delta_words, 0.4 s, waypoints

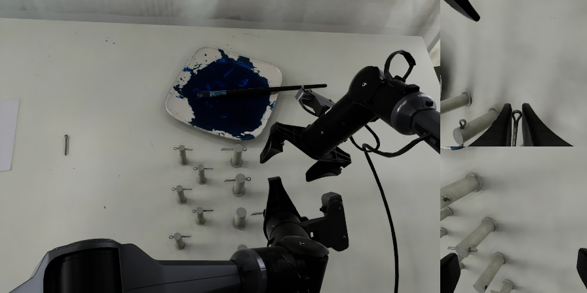R 142 627 312, -45 88 -13, 89 43 -16, 99. L 117 645 221, 4 80 60, 20 58 -79, 7. Camera 716, 1 87 49, 100 -2 0

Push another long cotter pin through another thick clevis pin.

R right 0 tipaway 0 open 1 L right 3 away 5 tipaway 0 close 5
